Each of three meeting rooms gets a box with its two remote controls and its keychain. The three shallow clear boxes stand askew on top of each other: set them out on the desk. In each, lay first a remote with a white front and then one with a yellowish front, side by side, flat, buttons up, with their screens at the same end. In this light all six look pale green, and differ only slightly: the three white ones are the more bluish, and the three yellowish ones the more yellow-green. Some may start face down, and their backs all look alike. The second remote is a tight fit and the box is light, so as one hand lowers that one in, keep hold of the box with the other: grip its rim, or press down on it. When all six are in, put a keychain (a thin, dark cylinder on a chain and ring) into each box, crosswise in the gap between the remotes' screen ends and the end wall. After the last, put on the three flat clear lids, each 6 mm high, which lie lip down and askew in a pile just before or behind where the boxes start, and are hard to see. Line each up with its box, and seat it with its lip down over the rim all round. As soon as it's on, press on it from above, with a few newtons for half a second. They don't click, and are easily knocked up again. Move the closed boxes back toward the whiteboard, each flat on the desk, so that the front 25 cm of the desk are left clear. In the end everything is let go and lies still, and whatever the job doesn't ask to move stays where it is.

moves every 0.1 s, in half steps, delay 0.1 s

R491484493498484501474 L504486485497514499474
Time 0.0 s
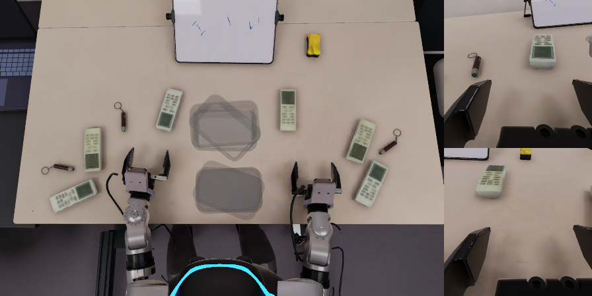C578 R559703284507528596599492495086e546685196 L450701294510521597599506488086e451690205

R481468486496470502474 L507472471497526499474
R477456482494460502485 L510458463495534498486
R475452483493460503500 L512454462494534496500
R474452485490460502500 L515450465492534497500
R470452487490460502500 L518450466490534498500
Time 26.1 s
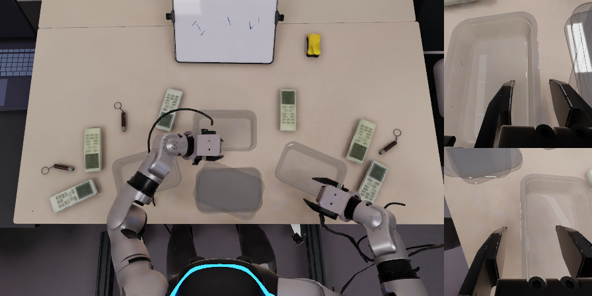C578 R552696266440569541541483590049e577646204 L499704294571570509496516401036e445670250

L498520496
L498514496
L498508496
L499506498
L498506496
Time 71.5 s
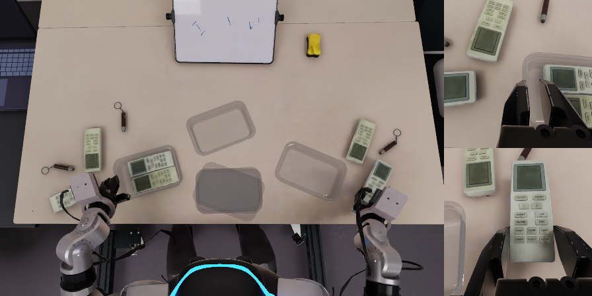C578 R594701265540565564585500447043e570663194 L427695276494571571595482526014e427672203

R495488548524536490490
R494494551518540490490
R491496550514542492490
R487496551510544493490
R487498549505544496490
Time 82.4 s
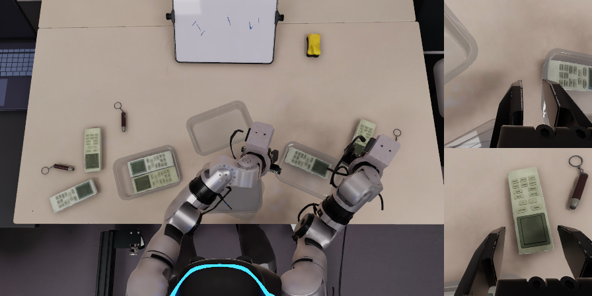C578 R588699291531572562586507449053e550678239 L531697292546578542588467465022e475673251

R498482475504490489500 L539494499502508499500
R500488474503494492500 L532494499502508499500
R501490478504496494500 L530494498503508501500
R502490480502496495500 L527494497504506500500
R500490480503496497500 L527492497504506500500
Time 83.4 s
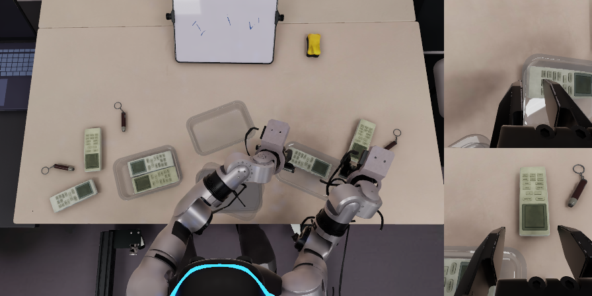C578 R585696286528568568592500461053e551682233 L540698292549579538586465463022e481667252

R510500489 L510490498504504500500
R509500490 L510490498507504501500
R509500490 L507492497
R508498492 L506492499
R506500493 L504496498
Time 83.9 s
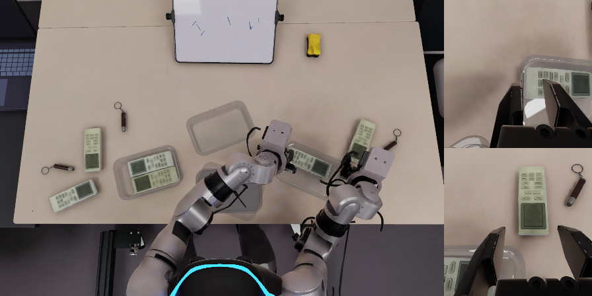C578 R585695285529568568592500461053e551682232 L541697292549578539585466460022e481667253

R505500496
hold
hold
hold
R504510509500498500517 L500508500
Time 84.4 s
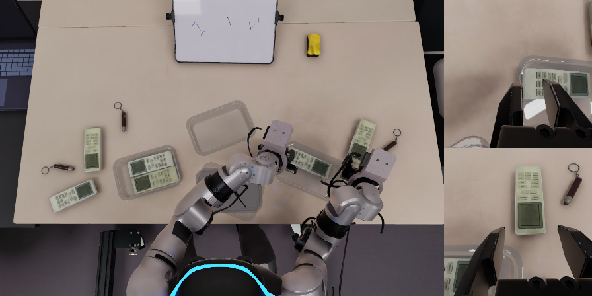C578 R586695284529568568591501460053e550682232 L541697292549578540585467460022e482667252

R509522516500500500517 L500516500
R508530525500500500509 L503524501
R509530526 L502528499
R504520520 L500520500
R504516520 L500518500498498501500
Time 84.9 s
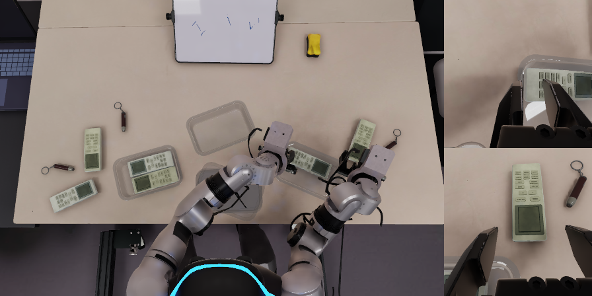C578 R588700287531568567591500458069e547683235 L541700292549577540585467459022e482668252

R502516521e482496519 L500516500
R500518524e483494521 L500518500
R501512513 L498514501
R504508509 L500512500
R500508515 L497514499
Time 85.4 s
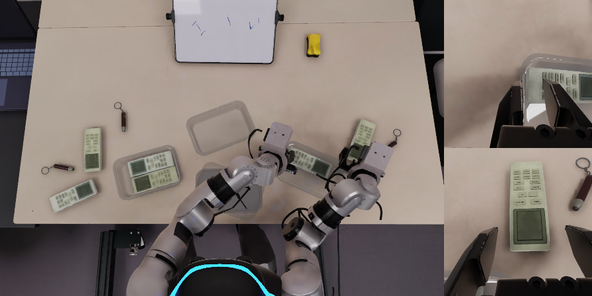C578 R590704290530568567591501458069e544682238 L542701292549577541585466460022e482668252

R499510518 L497518497
R494510522 L495520498
R495508519 L497518497
R493504518 L499510498
R491500515 L499508498
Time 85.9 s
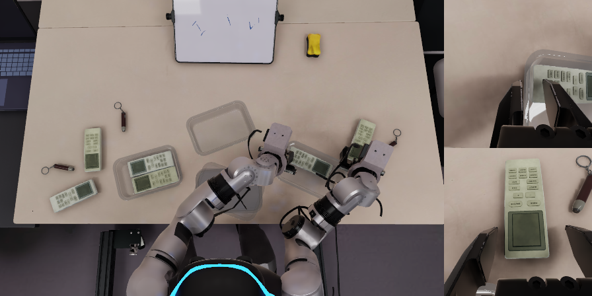C578 R591707291531568566591500458069e544682239 L542704292549578540586467460022e482668251

R490496513 L499506498
R490494513 L499504498
R490494513 L499504498
R490496513 L499504498
R491496510 L497504499
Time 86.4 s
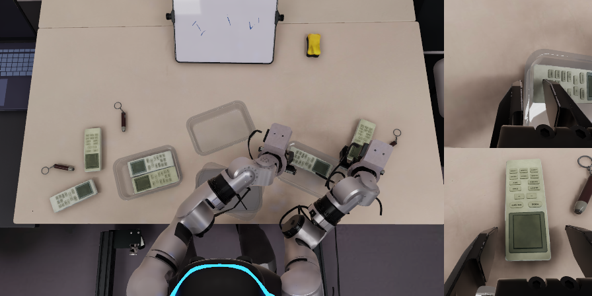C578 R591707292531568567591500458069e544682239 L542704292549578540586467460022e482668251

R494498507
R497498503
hold
hold
hold
R500500500500502500460 L500500500500498500478
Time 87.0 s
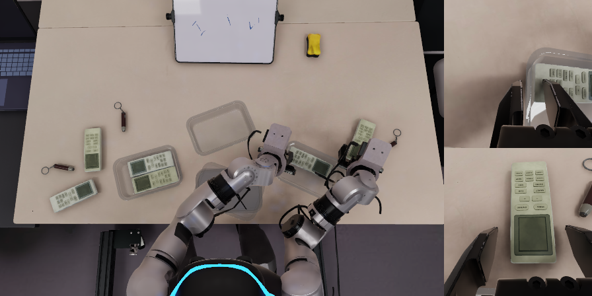C578 R590706293530568567591501459069e544681239 L542704292549578540586467461022e482668251

R500500500500502500460 L500500500500498500478
R500500500500502500460 L501500502500498500491
R502500499500500500460
R502500499500500500460
R501500497500500500460
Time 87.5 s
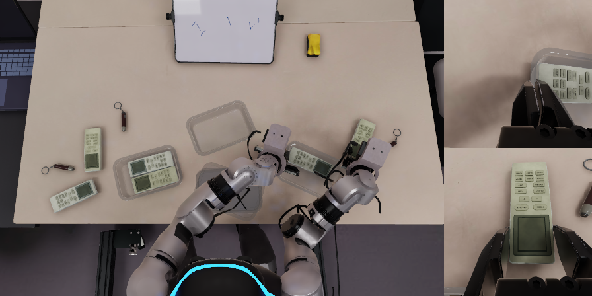C578 R590706293530568567591501459043e544681239 L542705292548578540586467461003e482669251

R502478499
R502454499
R496442495500488500490
R490440491501476497490
R482456488499464498490
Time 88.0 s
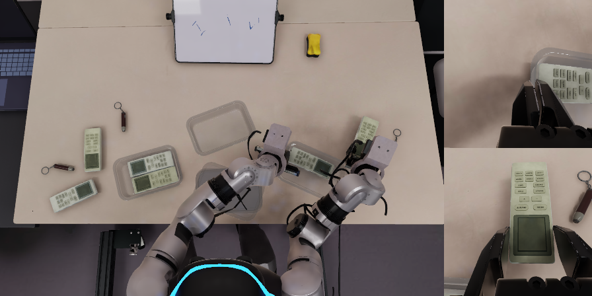C578 R590699292527567569593502463043e547680239 L542705292548578540586467461003e482668251

R477470486500460500490
R473482488501458502490
R470488487503456501490
R474488485503456501490
R475490483503456501490
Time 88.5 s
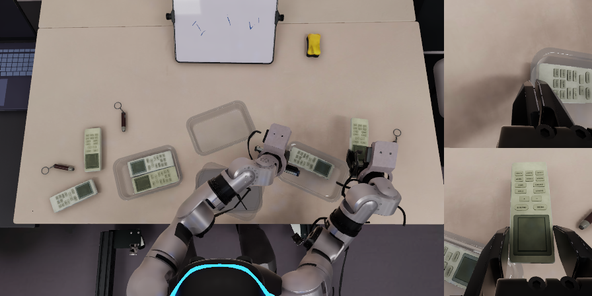C578 R585695289505568573600502492043e556679231 L542705292548578540586467461003e483668251

R477492482503456501490e536488458
R478492479503456501490e537486455
R474492481503456501490
R471492482503456503490
R474496476501458502490
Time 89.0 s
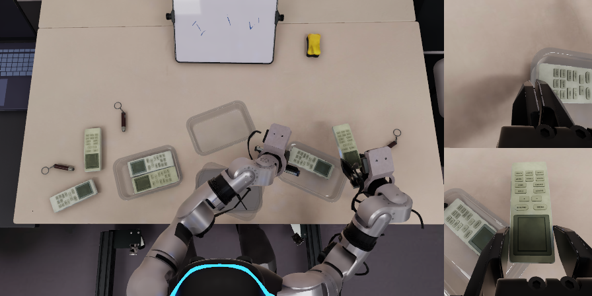C578 R578694285479568571596502526043e563677223 L542705292548578540586467461003e483668251

R478494475501458502490e529478466
R480494474503460501490e531474465
R475496474503458503490
R472496475504458505490
R477492473503458501490
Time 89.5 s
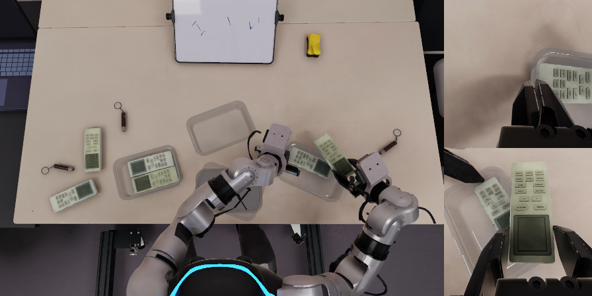C578 R572694280457568560582503557043e567674217 L542705292548578540586467461003e483668251

R479492472502460499490e522474480
R477494471503460501490e524470479
R475494472503462503490
R480492478503468503490
R488490481505474502490
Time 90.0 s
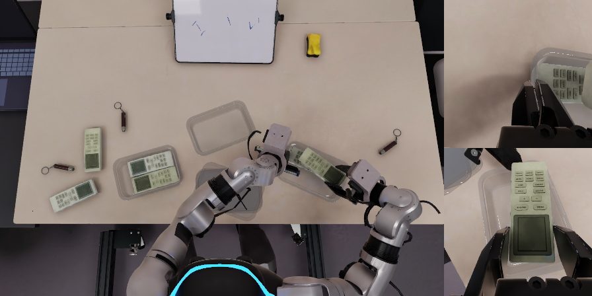C578 R565694274440568543560503580043e571669215 L542705292548578540586467461003e483668251

R497490488503486501490
R498492490503490503490
R498490490503490501490e513476490
R497490488503488501490e515472489
R495490489503488501490
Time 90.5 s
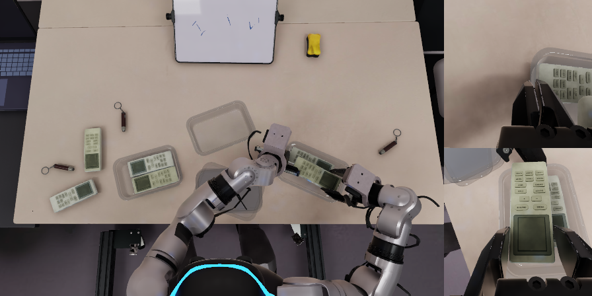C578 R562694271434568533547503588043e573666214 L542705292548578540586467461003e483668251

R494490492505488502490
R500490496505494502490
R506490498e510478493
R511490500e510478493
R510492502
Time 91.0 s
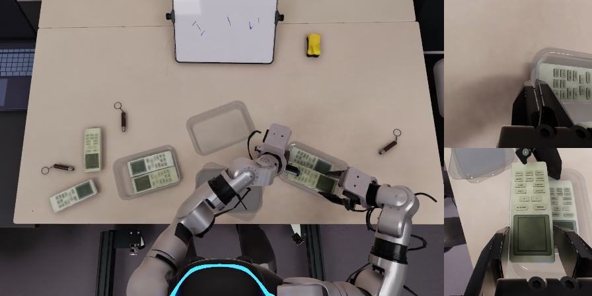C578 R560694269432568527539503592043e574663213 L542705292548578540586467461003e483668251

R507490506503504503490
R511488504
R511488504
R508492503
R504496500
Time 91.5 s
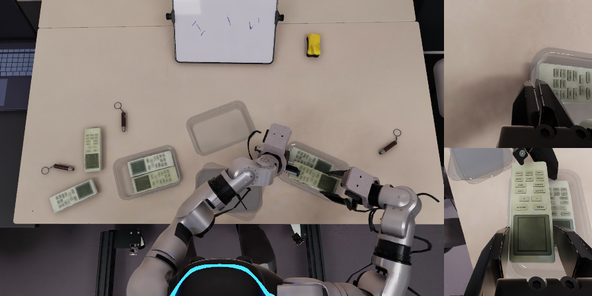C578 R561693269431567529541502591043e575662213 L542705292548578540586467461003e483668251

hold
hold
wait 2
R493508503494500487490
R485514505489500474490
R479526502485498470490
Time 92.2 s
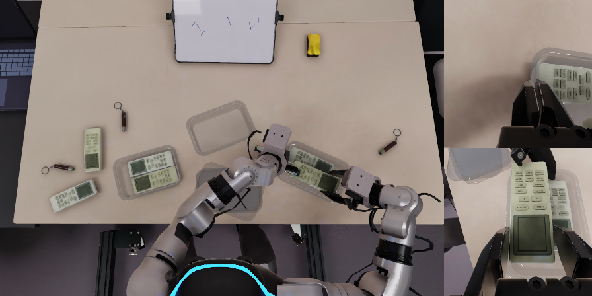C578 R561692270434569529541501591043e575661213 L542705292548578540586467461003e483668251

R478530501485498471490e509466511
R487522501490498482490e508468509
R491520500495500493490
R494524501
R499518503
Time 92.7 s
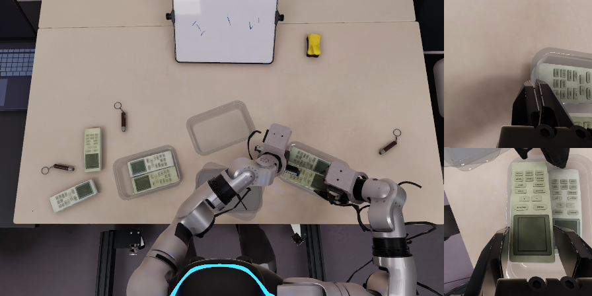C578 R558697270445580523540502591043e577656214 L542705292548578540586467461003e483668251

R502518504
R502518506
R502514506e501494508
R503516503e501492508
R502516504
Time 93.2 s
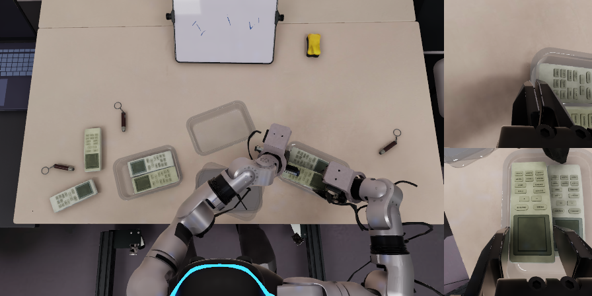C578 R558700271445580523541501591043e576657215 L542705292548578540586467461003e483668251

R499514503
R499508503
R498506501
R498504501
R498504501
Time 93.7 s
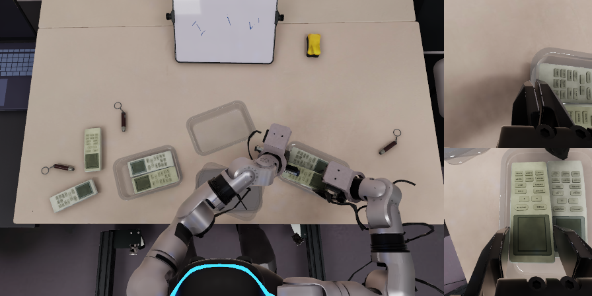C578 R558701271445580523541502591043e577656215 L542705292548578540586467461003e483668251

hold
hold
hold
hold
R500500500499500498514
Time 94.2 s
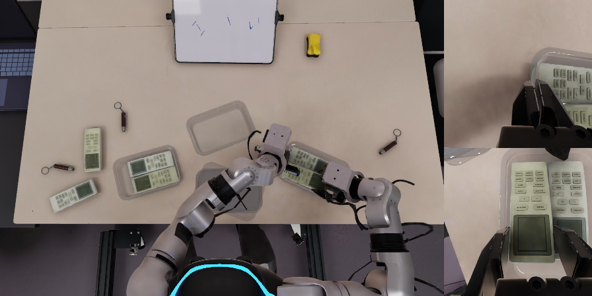C578 R558701271445580523541502591043e577656215 L542705292548578540586467461003e483668251

R500500500500500500511
R500500500500498500509
hold
hold
hold
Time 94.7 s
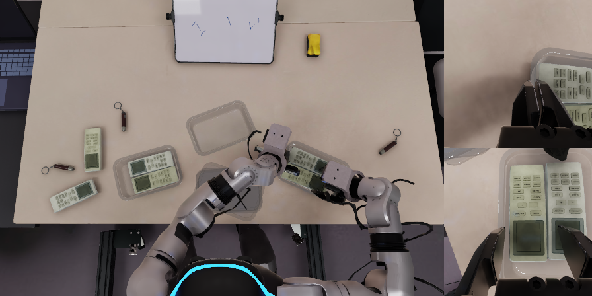C578 R558701271445580523540501591053e577656216 L542705292548578540586467461003e483668251

R500486500
R500470500
R501458502
R496452502
R498468501
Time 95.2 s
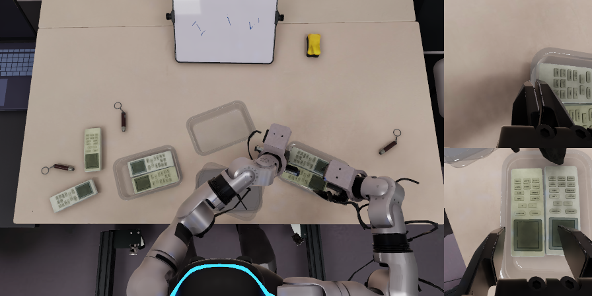C578 R559697271446581523540501592053e577654216 L542705292548578540586467461003e483668251

R498482501
R498492501
R498494501
R498494501
hold
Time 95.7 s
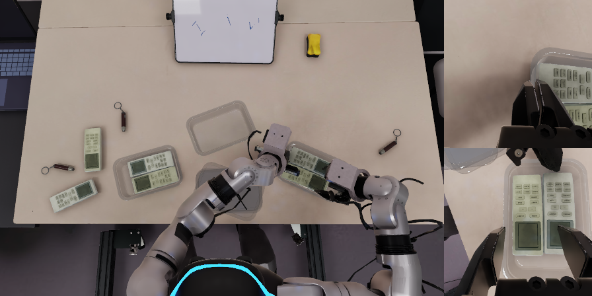C578 R558694271445580523540501592053e577652215 L542705292548578540586467461003e483668251

hold
hold
hold
hold
L500500500500500500514
L500500500500500500512
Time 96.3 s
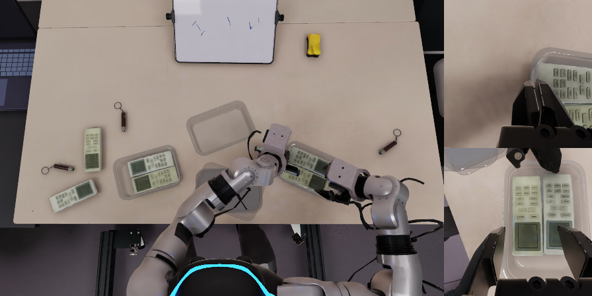C578 R558694271445580523540501591053e577652215 L542705292548578540586467461004e483668251

L499500498500500500508
hold
hold
L496506500
L497488499
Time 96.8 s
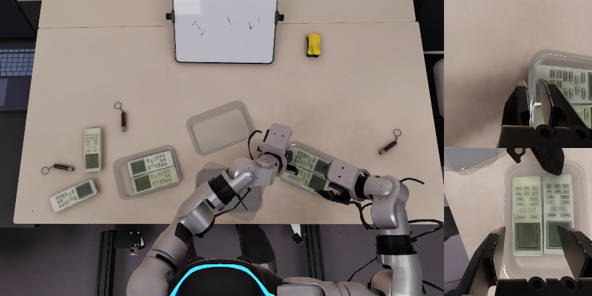C578 R558694271445580523540501591053e577652215 L542704292549577541586466461014e482668251

L497470499
L497454497
L497446497
L472450490503500497500
L448454485506500498500
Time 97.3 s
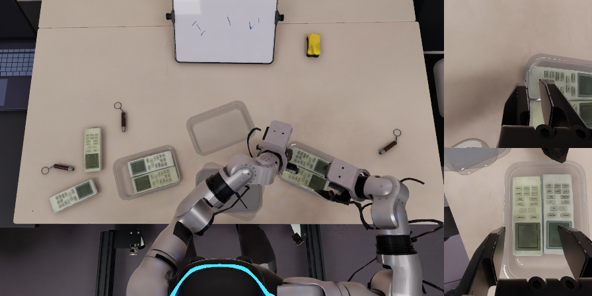C578 R558694271445580523540501591053e577652215 L540697292547578541587468462014e481668252

L437454480507500497500
L462464482507502495500
L457472482508502494500
L442480482509500496500
L427478477511498495500e463540470
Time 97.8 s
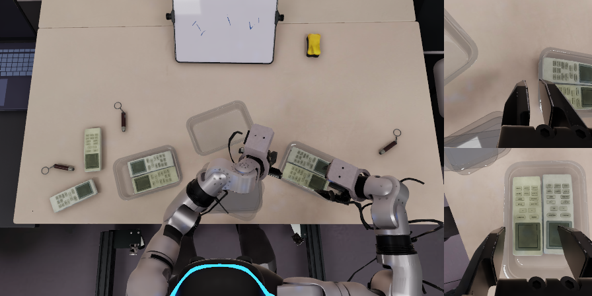C578 R558694271445580523540501591053e577652215 L528691289548575546587468462014e473674250

L454478480508502494500e481528476
L451480482510500493500
L438486483511498495500
L424490476513496494500
L453488481510500493500
